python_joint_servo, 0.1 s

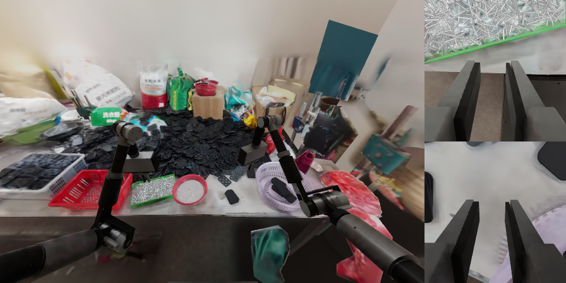R joints 153 -91 -105 -60 19 122 -13, 650 -201 137, -2 5 -100, 50 -86 -6, 14. L joints -123 -97 112 -109 -11 142 -32, 547 316 179, 0 -1 -100, 3 -100 0, 14. Torso joints 492. Base. Camera 142 1 716, 80 0 -61, 0 -100 0
right.servo_j([2.678, -1.585, -1.834, -1.043, 0.336, 2.127, -0.219])
right.gripper.move(0.014)
left.servo_j([-2.144, -1.688, 1.948, -1.911, -0.186, 2.478, -0.558])
left.gripper.move(0.014)
torso.move(0.492)
base.move(0.000, 0.000, 0.000)

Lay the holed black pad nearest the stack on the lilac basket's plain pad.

right.servo_j([2.748, -1.711, -1.889, -0.842, 0.304, 2.005, -0.261])
right.gripper.move(0.013)
base.move(0.000, 0.000, 0.001)
